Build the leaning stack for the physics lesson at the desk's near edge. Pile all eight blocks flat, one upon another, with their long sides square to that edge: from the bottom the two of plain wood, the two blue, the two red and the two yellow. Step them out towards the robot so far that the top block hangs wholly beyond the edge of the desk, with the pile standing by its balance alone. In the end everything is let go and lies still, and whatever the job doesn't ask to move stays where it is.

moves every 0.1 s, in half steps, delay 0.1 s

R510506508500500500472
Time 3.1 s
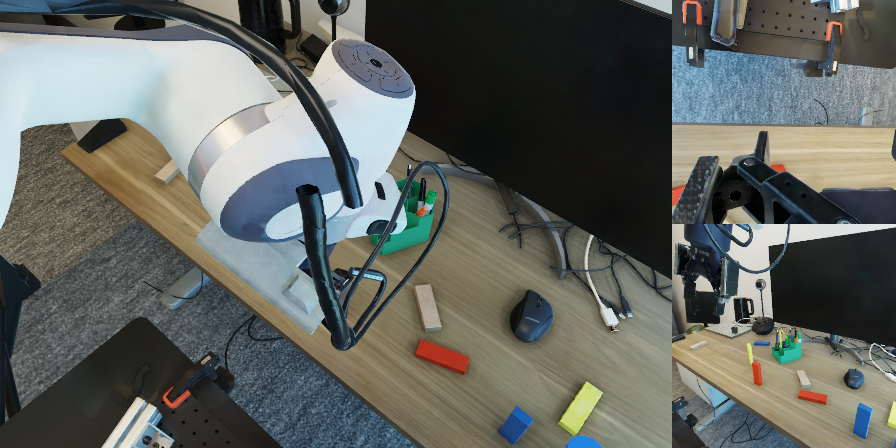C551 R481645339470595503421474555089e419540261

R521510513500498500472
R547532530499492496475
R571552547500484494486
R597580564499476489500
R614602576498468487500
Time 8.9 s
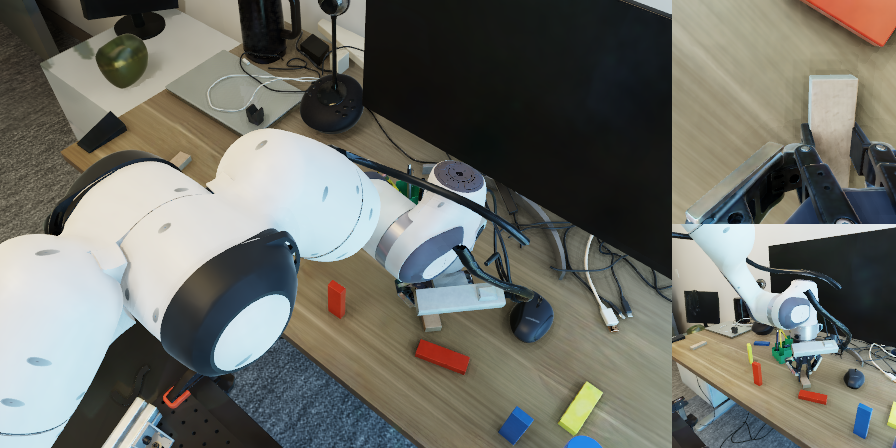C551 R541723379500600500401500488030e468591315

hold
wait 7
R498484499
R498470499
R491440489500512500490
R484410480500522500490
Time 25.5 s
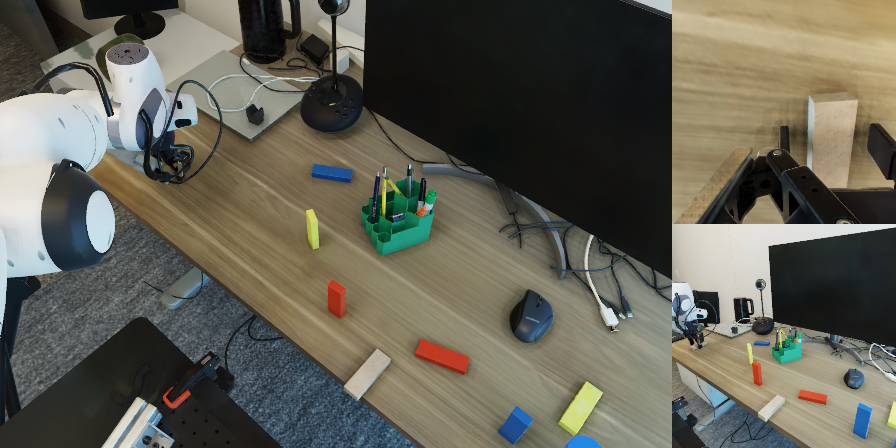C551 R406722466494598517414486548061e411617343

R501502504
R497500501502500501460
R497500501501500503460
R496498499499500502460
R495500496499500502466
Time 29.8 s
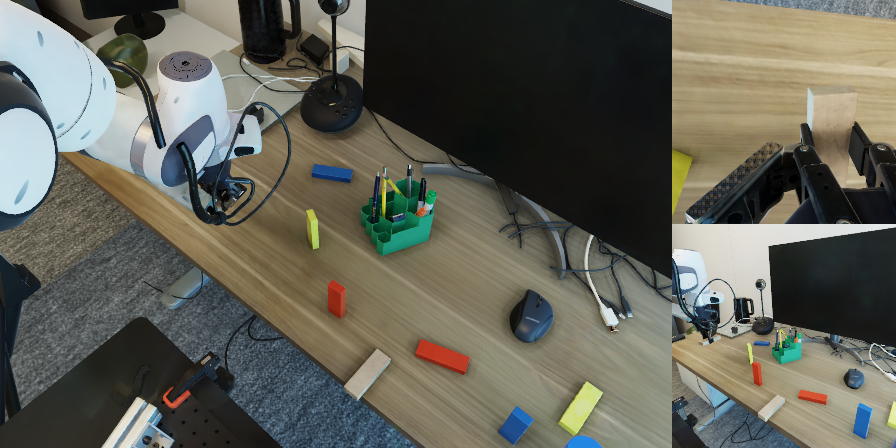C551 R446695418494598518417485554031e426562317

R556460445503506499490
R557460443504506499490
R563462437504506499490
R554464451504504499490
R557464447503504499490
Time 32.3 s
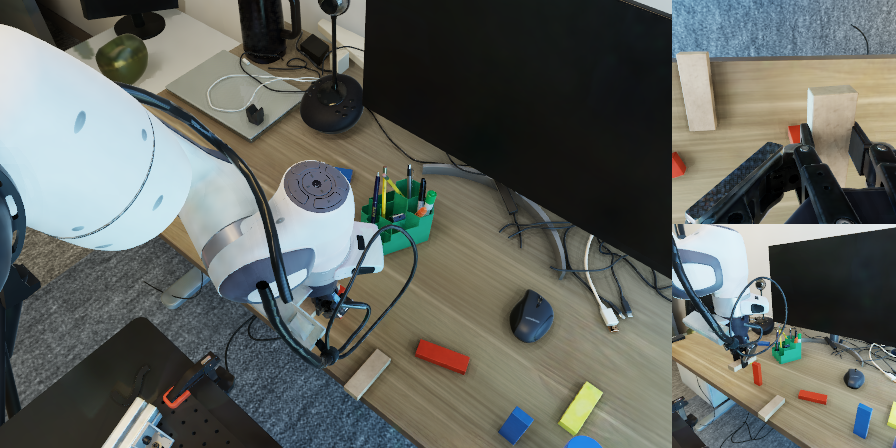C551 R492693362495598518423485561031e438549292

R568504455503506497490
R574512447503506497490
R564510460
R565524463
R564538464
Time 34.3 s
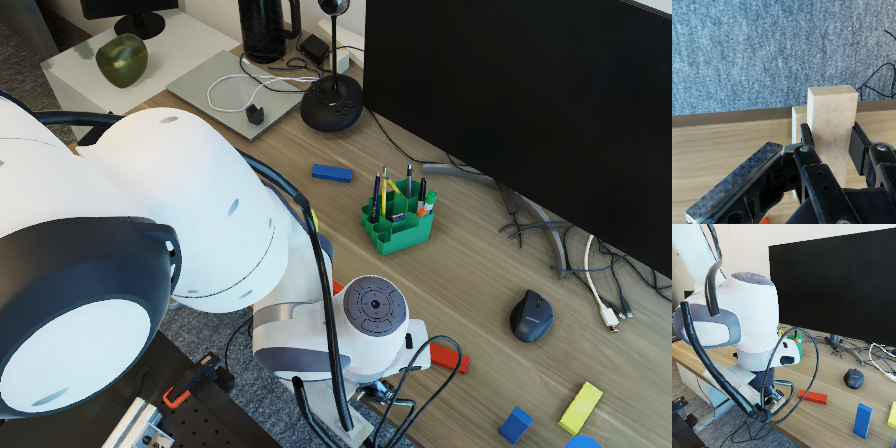C551 R506716342495598518424484563031e455560297

R537504521
R538500519503504497490
R537496521504504495490
R535496520504504495490
R530496518
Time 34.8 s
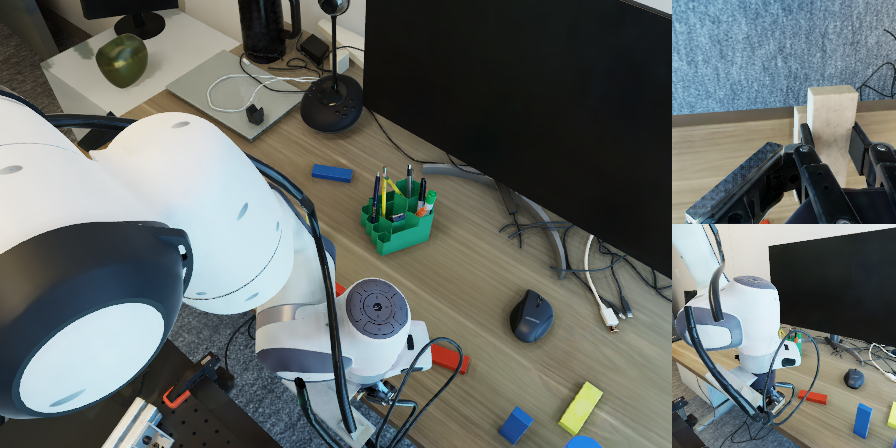C551 R508716343496598519424485563031e456561298

R522500511
R511502506
hold
hold
R496498499
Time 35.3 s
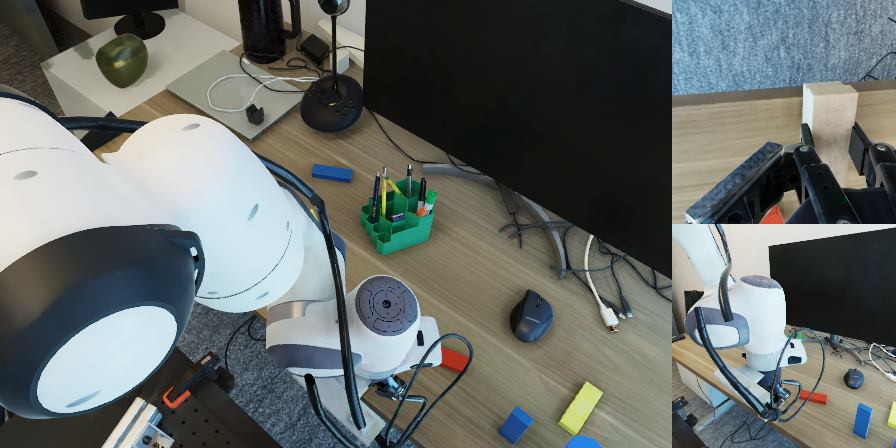C551 R511717344497598520425485564031e457562298

R496496499
R498496499
R498496499
R498496499
R498496499
R496496499
R496496499
R496496499
R496496499
R497496497
R497496497
R497496497
R497496497
R497498497
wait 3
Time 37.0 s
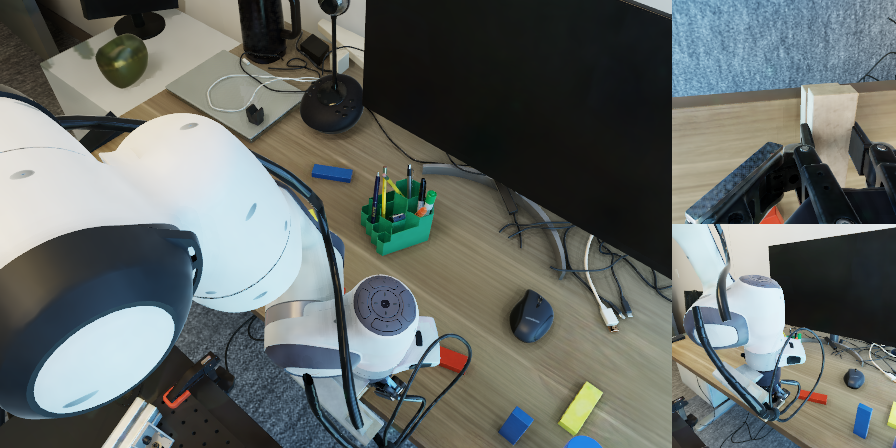C551 R510716344497598520425484564031e457561298

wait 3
R503504505
R506506508498500499490
R506508508497500497490
R506508506
R507510504
R506510500
R507510498
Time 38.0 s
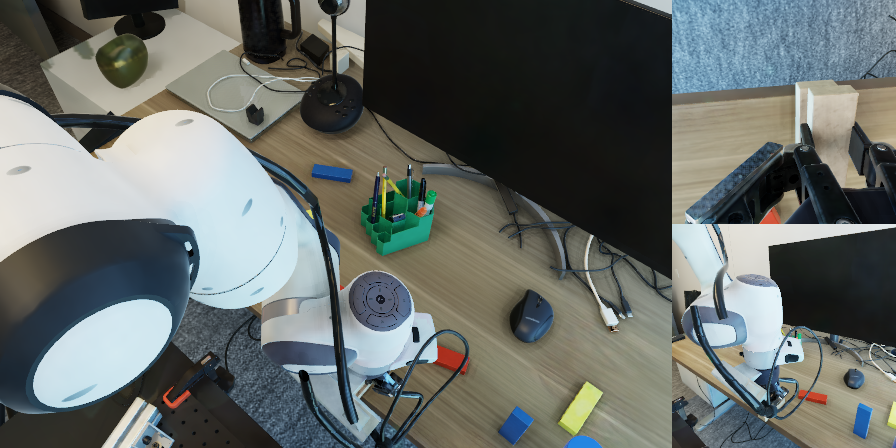C551 R510716345498598520425485565031e456561299

R508512496
R508512496
R507512498
R506510500
R506508502
R505506504
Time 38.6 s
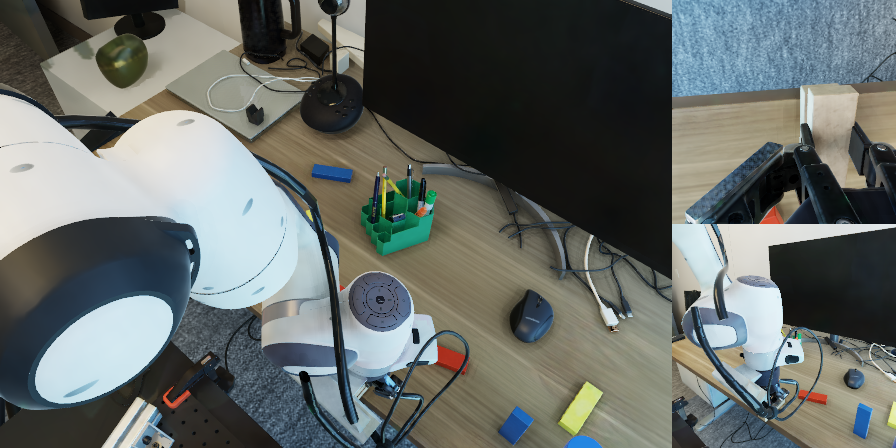C551 R510717344498598519425486564031e456562299

R504502506
R505500504
R503500503
hold
hold
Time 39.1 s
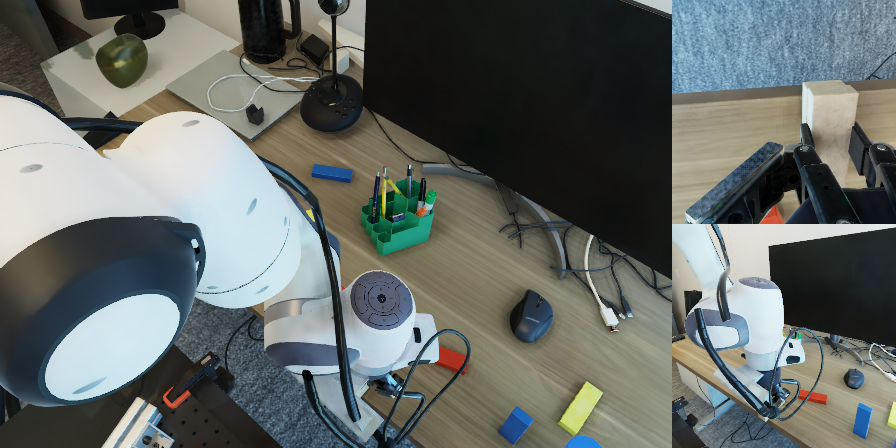C551 R511718345499598519425487564031e457562300

hold
hold
R498500499500500500517
R498500499500500500517
R498500499500500500517
R498500499500500500507
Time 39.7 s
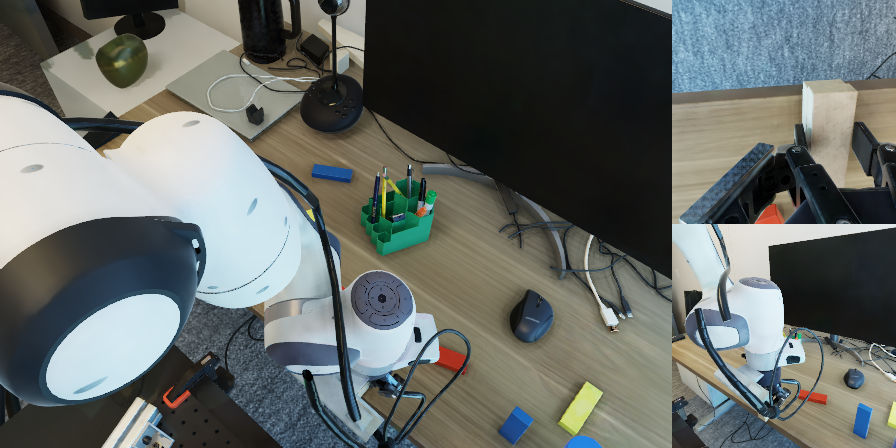C551 R511718345499598519425487564048e457563300

hold
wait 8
R498498499500500500507
R498498499500500500507
R498498499500500500505
hold
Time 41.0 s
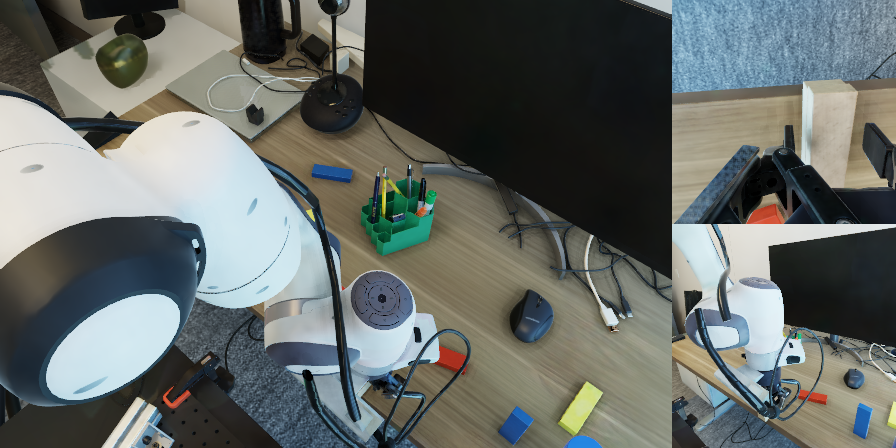C551 R511718345499598519425487564054e456562300

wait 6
R500484500
R500470500
R499436508501502503500
R498406514501506504500
R488384549501514509500
R478374579504520512500
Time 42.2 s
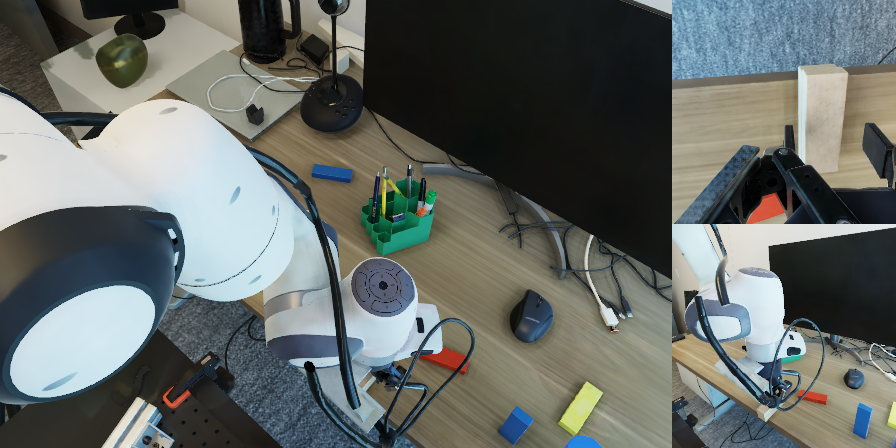C551 R512707350500598519428487568054e451558299

R471388615506528515500
R472408636506532515500
R478436649505536516460
R485456655505538516460
R490474659507540517460
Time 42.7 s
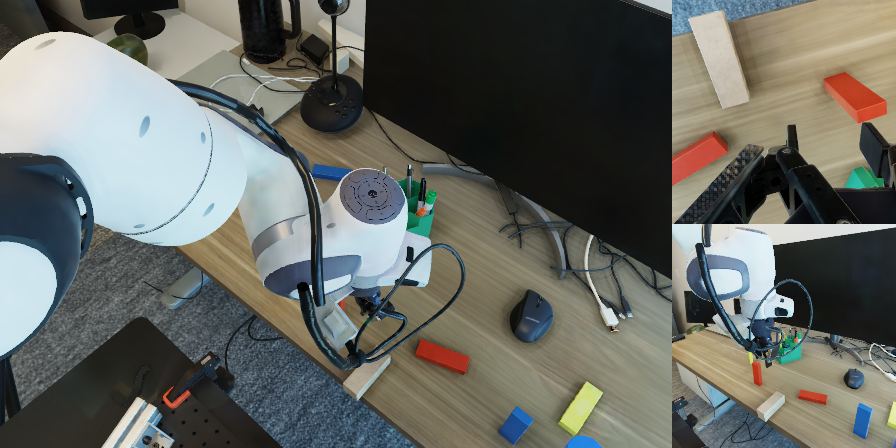C551 R506691373498597525443478579040e443555299

R495488663507540517464
R497502668507542517474
R497512674509544518484
R495518680511546518494
R494524683513546517500
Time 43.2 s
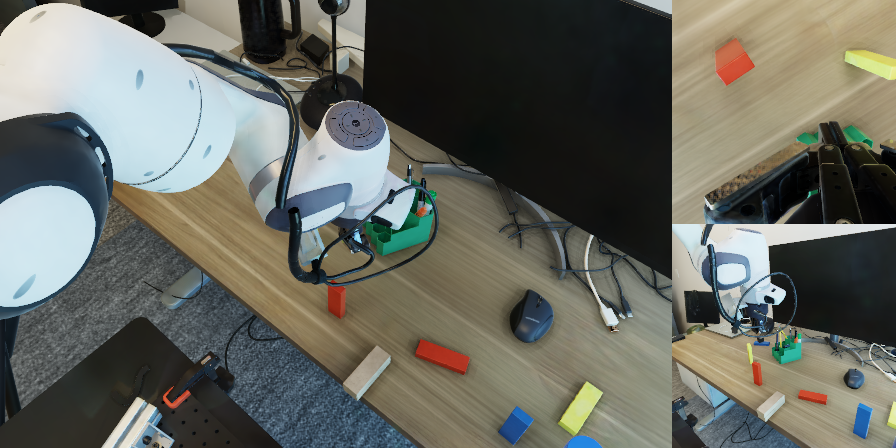C551 R502688404499595532471469591004e441562311

R494528685514546515500
R495532686515544513500
R499540687515544511497
R504546687516542509514
R504556685515542507500
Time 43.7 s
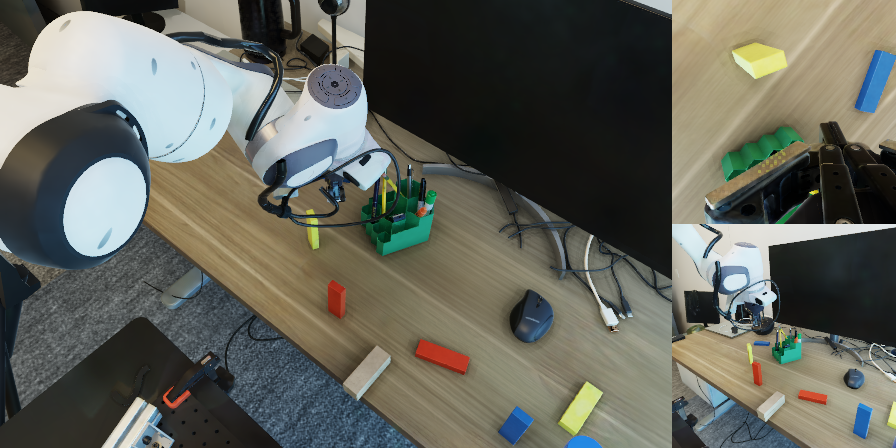C551 R498690432501592539497461592004e440575323

R504564685515540505500
R504572672514534502490
R504578659512528502486
R508580629510518501490
R510578602506510500500
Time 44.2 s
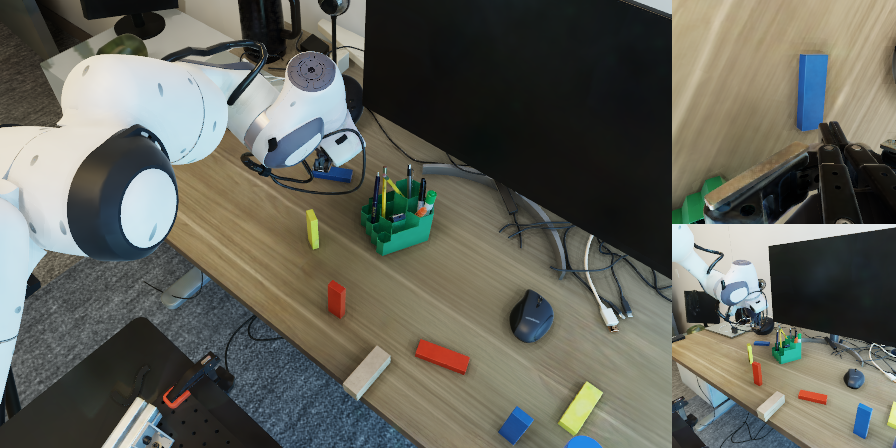C551 R496701460509589545518454587003e438599336

R511570569
R510560546
R507546530
R506536519
R507524511
